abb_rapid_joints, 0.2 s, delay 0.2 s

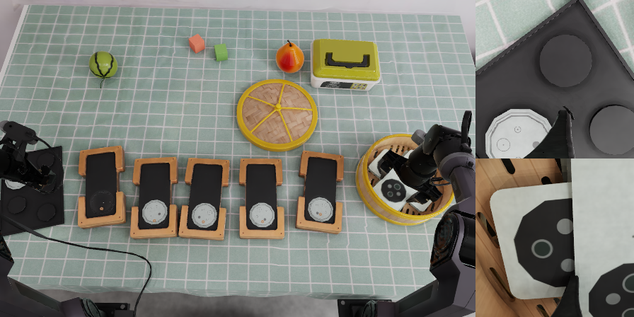R joints -18 105 -65 3 56 32, 304 -399 40, -1 1 -100, -75 -67 0, 73. L joints 35 104 -68 -19 49 68, 336 465 57, 24 -11 -96, -41 -91 0, 71. Camera 9 -4 872, 40 -1 -91, -1 -100 1
T_ROB_R: MoveAbsJ [-17.5,104.6,-65.0,3.2,56.4,32.3], vmax, fine, tool0;
T_ROB_R: g_MoveTo 73.2;
T_ROB_L: MoveAbsJ [35.4,104.3,-68.4,-19.1,49.1,68.4], vmax, fine, tool0;
T_ROB_L: g_MoveTo 71.3;

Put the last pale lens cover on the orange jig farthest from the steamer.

T_ROB_R: MoveAbsJ [-17.6,105.2,-64.8,3.2,55.7,32.2], vmax, fine, tool0;
T_ROB_R: g_MoveTo 62.3;
T_ROB_L: MoveAbsJ [42.0,109.6,-76.1,-20.3,52.8,73.1], vmax, fine, tool0;
T_ROB_L: g_MoveTo 71.7;
